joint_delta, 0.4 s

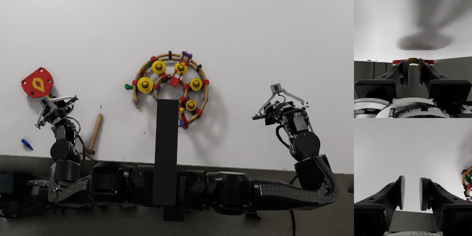R joints 7 67 -22 100 66 3 -53, 287 -307 148, 45 12 -89, -26 97 0, 23. L joints 8 -38 3 71 -53 24 1, 276 451 47, 65 57 -51, -66 75 0, 16. Camera 10 -17 1560, 15 1 -99, 7 -100 0

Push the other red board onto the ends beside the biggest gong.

R500500500500500500500501 L540476479581493541527484
